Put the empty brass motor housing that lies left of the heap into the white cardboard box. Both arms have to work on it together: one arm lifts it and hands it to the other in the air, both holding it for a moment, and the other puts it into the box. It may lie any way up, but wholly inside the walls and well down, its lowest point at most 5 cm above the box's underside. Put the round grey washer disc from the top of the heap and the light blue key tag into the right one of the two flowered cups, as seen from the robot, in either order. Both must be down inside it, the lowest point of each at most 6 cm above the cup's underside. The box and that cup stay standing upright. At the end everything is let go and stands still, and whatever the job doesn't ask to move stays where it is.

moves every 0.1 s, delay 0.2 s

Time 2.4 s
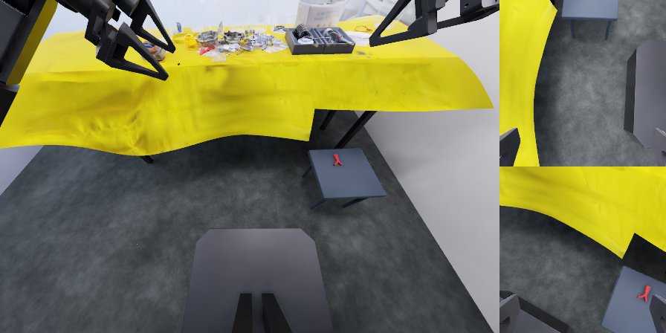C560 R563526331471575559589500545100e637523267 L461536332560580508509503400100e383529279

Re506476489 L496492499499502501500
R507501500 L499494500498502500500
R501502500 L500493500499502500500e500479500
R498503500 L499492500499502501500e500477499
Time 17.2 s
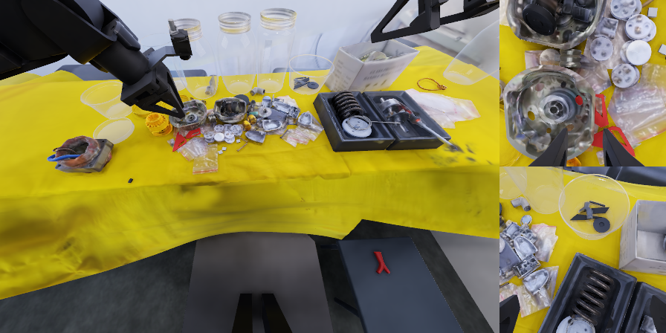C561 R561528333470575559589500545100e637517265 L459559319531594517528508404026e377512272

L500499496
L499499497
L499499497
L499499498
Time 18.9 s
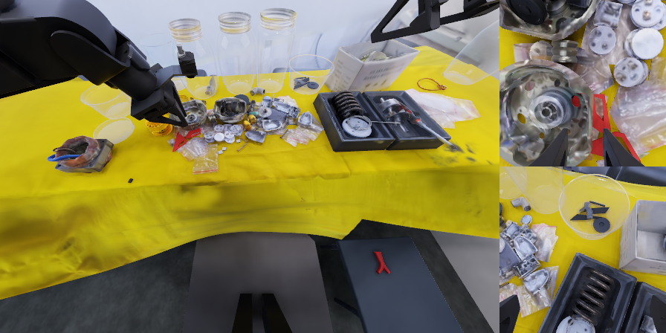C561 R561528333470575559589500545100e637517265 L459565319528594520527512404026e377512272

L505512501
L507512501
L507511500
L507508500498501500473
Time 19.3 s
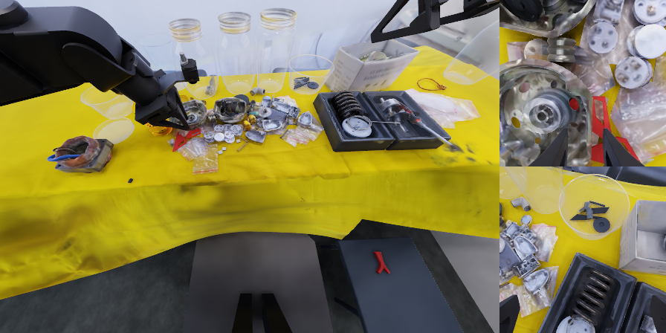C561 R561528333470575559589500545100e637517265 L459567319528594520527512405026e377513272

L506506500498501500473
L506505500499501500488
L506505500499501500490
L506505500498501500490
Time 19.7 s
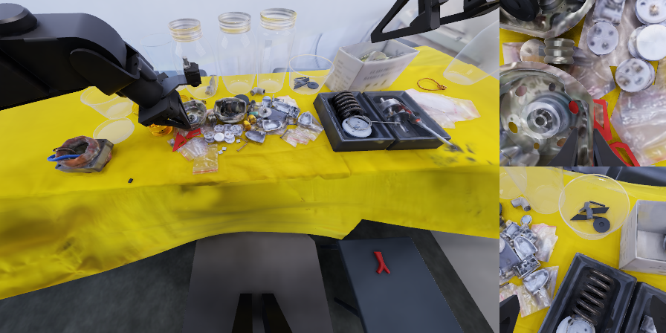C561 R561528333470575559589500545100e637517265 L460568319528594520527512405011e377513273

L505505499498501499490
L502504500
L500504499
L500504499
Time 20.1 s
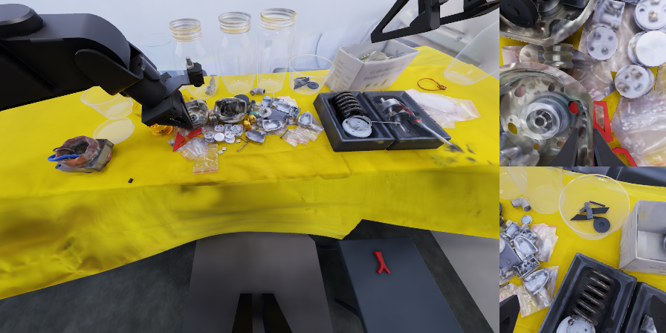C561 R561528333470575559589500545100e637517265 L461569319529594520527512404011e378514274

L500504499
L500504499
L500504499
L500504499
L500504499
L500504499e501497502
L500504499
L499504499
L499503499
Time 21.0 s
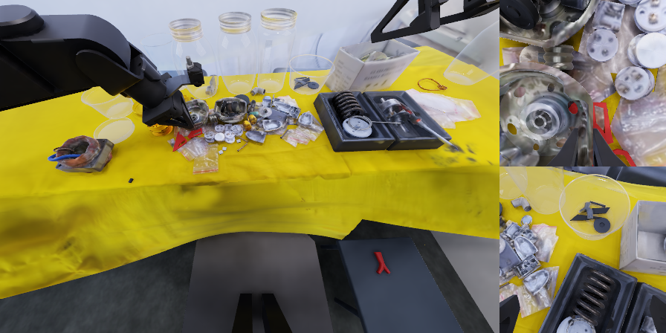C561 R561528333470575559589500545100e637517265 L461569319530593520527512404011e378513274

L499503499
R488499498495499503495 L500488499
R475499497490498506495 L501473498
R467495500490497507500 L502463501
R464494500489497507495e482486528 L510460504506502495490
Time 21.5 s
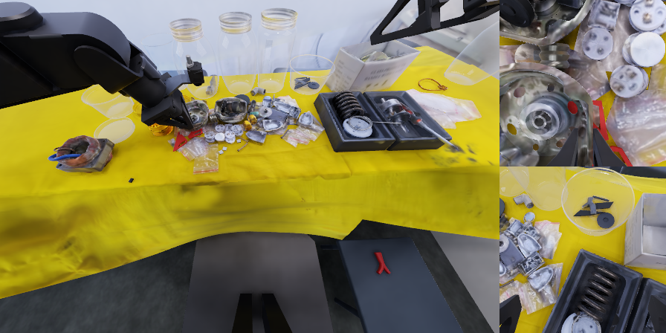C561 R559529332468578555590505544096e636516267 L461568318529594516527508404011e378512274

R464492500488498508495e481483526 L515463504508504489490
R474494502492499505500 L512473501506503490490
R472499501490498506494 L512475501506502490490
R468500499486498507494e481492523 L517472499507504487490
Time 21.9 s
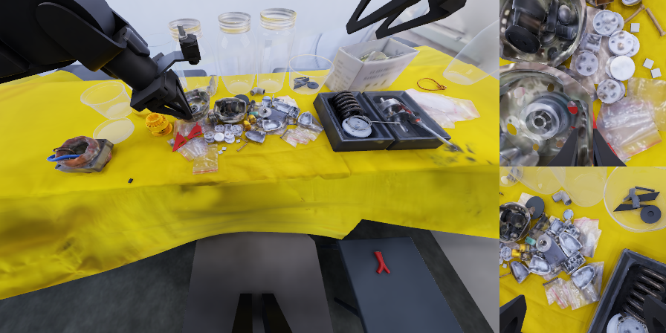C561 R545527330458581540586522545089e629512278 L465559317536592516524507403011e378510274

R470498501489498506500e482489519 L512476499506503489490
R473494502491499505495 L512478497505503489490
R468496499487499507495 L516476495506504487490
R470497500490498506500 L512478495506503490490
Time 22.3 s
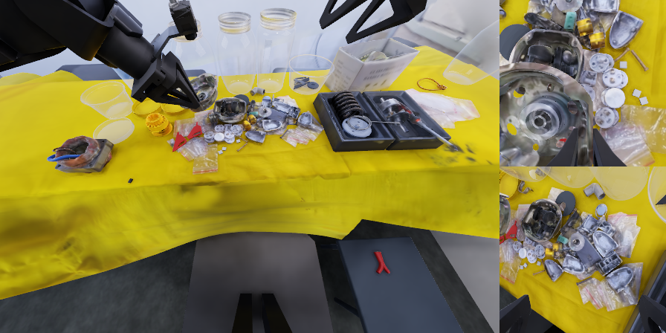C561 R534527329450583525583537542082e622510286 L472552318551584519521509403011e378510273

R469496501490497507494 L512481494505503490490
R467498500486498509494 L516478494505504487490
R471501502488499508500 L512480494505503490490
R470502499488498507495 L513481495505503490490
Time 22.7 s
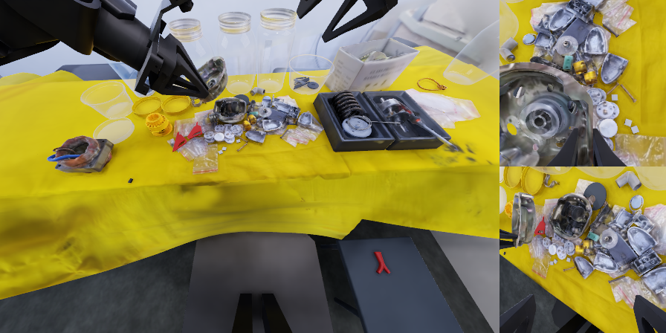C561 R522525328443581511578550537073e615510294 L479545317565573521518512402011e378511273

R472500499487499507495 L516480494505504488490
R470500500488499507500e472524521 L513481494505504490490
R482502500492499505500e480522514 L508487495504503495490
R485503500493498505494 L505491495504502498490
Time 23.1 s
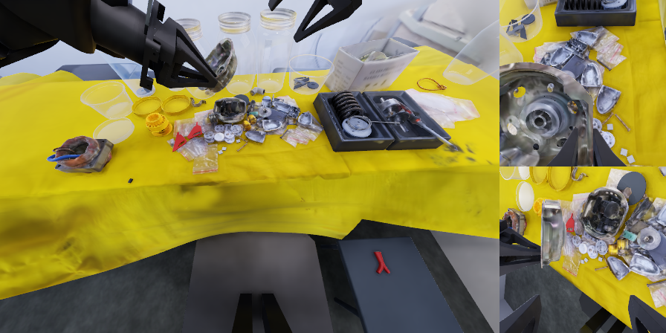C561 R511524327436577497573562530066e606514301 L484539316576561521517512402011e378512273

R487502501493499504494 L503493496503502499490
R486501501493500504500 L502493495
R485503499494499503500 L502493497
R489503499495499503500e487516507 L502493498
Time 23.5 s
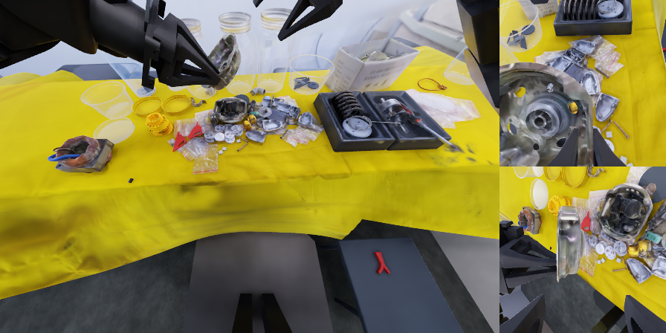C561 R505524327432573490569568526060e600519305 L485538316578559520515514402011e378513273

R491502500495500503500e488516506 L501495497
R490503500495500503500 L501496498
R490502500495499503500 L500498499
R491502500495499503500
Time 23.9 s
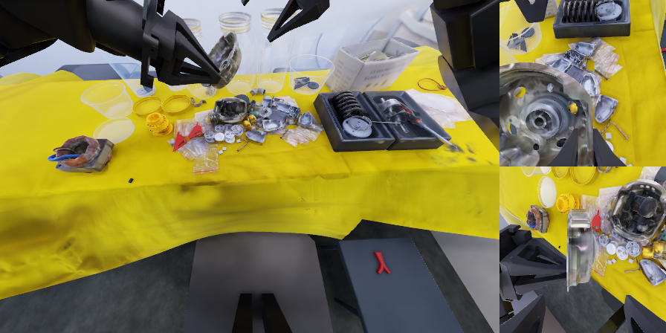C561 R501524327430570487567571523060e596522308 L486537315579558520515515402011e378513273

R494504500496500502500
R497504500497500501500
R499503500
R499503500
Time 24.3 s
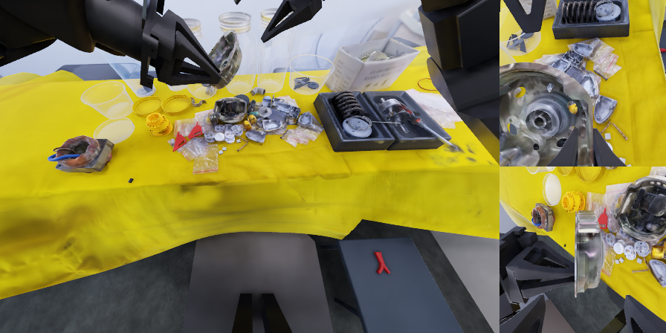C561 R499523327429569484566573521060e593523309 L486537315579558520514515402011e378513273

R499503500
R499503500
R499503500
hold
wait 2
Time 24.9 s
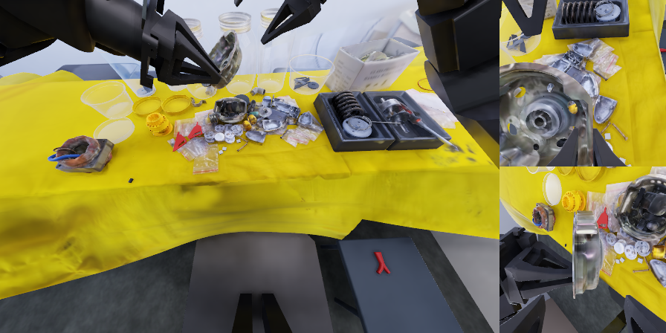C561 R499524327429568483565573520060e593524309 L486537315579558520514515402011e378513273

hold
R492507499
R487513499
R485515497
R489513497
R494509498
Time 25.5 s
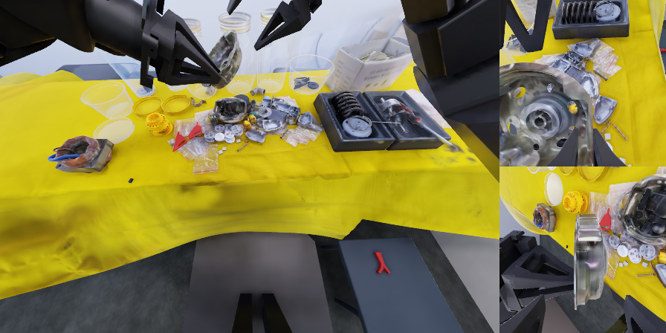C561 R496527326428567482564574519060e591526310 L486537315579558520514515402011e378513273

R495508498
R495507499
R494508498
R494508498e493509502
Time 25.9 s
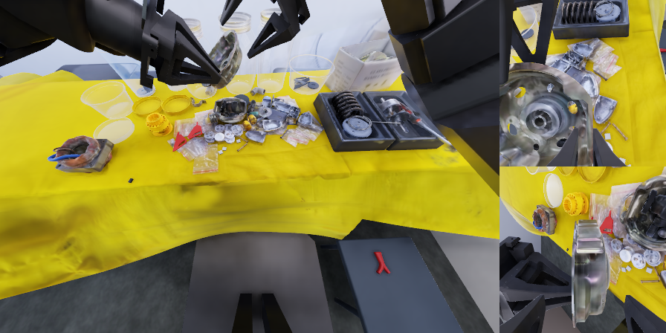C561 R493529326427566482564575518060e589529311 L486537315579558520514515402011e378513273

R494508498e493509502
R493508494
R497503496
R499501497501499500460
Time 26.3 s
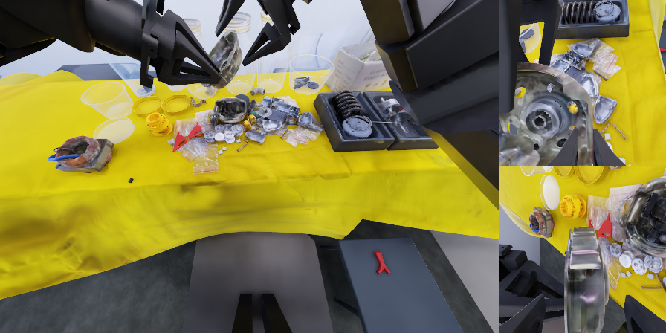C561 R490532327428567482565574518060e586532311 L486537315579558520514515402011e378513273

R500501498501499500460
R500501498501500500460
R499500498502500500474
R499500498502499500474
